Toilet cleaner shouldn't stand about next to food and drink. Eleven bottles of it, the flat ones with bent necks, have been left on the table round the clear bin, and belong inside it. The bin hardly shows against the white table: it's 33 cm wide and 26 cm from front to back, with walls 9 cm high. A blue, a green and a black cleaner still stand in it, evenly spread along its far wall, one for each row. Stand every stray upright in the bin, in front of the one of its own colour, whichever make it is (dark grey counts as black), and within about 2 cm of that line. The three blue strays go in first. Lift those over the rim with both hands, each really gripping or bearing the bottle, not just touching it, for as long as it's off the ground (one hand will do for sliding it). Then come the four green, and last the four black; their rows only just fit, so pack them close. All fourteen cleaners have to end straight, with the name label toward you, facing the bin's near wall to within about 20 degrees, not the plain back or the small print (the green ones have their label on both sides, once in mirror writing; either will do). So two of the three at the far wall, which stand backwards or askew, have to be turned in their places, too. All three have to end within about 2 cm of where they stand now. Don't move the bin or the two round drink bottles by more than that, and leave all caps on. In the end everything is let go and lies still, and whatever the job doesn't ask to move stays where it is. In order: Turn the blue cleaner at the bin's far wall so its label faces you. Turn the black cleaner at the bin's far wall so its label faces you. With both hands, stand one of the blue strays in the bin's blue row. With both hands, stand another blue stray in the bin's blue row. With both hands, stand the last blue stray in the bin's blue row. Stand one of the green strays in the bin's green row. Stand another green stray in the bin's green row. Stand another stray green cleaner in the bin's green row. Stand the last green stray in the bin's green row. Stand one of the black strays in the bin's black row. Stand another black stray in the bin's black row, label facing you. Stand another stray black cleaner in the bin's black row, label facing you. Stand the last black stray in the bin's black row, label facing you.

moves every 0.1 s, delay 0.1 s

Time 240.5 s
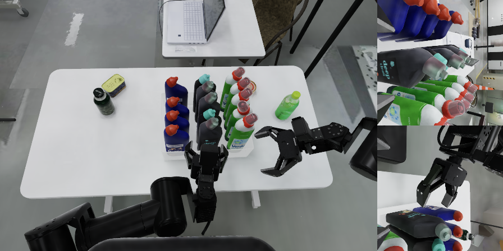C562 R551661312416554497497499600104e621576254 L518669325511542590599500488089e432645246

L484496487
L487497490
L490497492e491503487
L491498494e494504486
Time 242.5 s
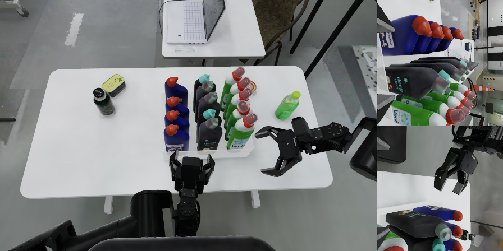C562 R551661312416554497497499600104e621576254 L508666316511543590599500488089e422647237

hold
hold
hold
hold
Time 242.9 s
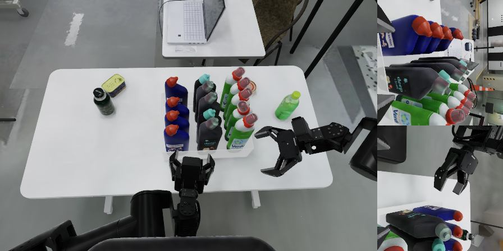C562 R551661312416554497497499600104e621576254 L508666316511543590599500488089e422647237

hold
hold
hold
hold
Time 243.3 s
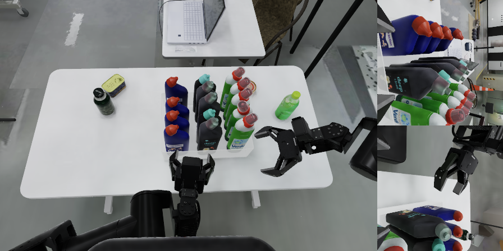C562 R551661312416554497497499600104e621576254 L508666316511543590599500488089e422647237

done
